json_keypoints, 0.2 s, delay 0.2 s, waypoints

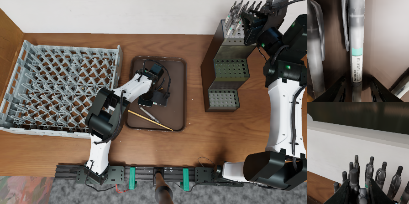R 486 -263 433, 91 38 -14, 39 -92 1, 18. L 343 63 16, -1 3 -100, -98 21 2, 25. Camera 24 19 906, 34 1 -94, 2 -100 -1
{"right": {"points": [376.6, -309.3, 449.6, 478.7, -245.8, 432.3, 493.6, -281.2, 432.7]}, "left": {"points": [343.9, 58.6, 136.4, 320.5, 67.4, 16.8, 364.5, 57.7, 16.0]}}

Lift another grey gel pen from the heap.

{"right": {"points": [377.3, -310.0, 448.8, 483.0, -254.9, 431.6, 490.7, -273.4, 431.8]}, "left": {"points": [344.2, 58.6, 136.4, 322.5, 66.9, 16.9, 362.4, 58.2, 16.1]}}
